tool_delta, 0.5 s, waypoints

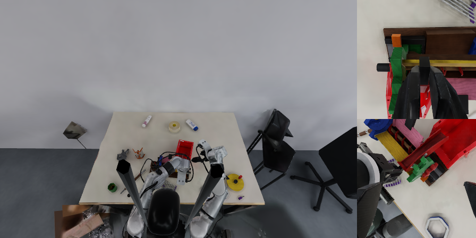R 118 798 390, -59 78 21, 68 35 64, 82. L 19 917 350, -11 98 16, -99 -12 9, 10. Camera 1061, 1 76 65, 100 -1 0

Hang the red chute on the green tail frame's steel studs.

R500500500500500500501 L501495500501500500490
